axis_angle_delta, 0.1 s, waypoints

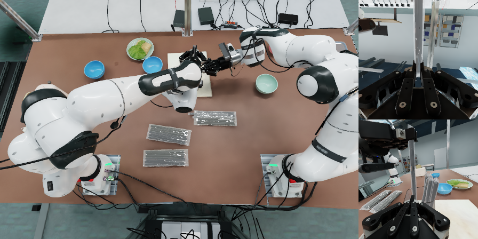R 521 -64 191, -24 95 -20, 96 20 -19, 0. L 541 -27 355, 98 -16 -13, 15 99 -5, 9. Camera -54 28 1051, 31 3 -95, 0 -100 -3

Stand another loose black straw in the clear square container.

right position: 0.0 -0.1 -1.5; rotation: -0.98 0.01 0.22 0.5; gripper: 0.0
left position: 0.0 0.0 -5.7; rotation: -0.39 -0.73 0.57 0.5; gripper: 0.0
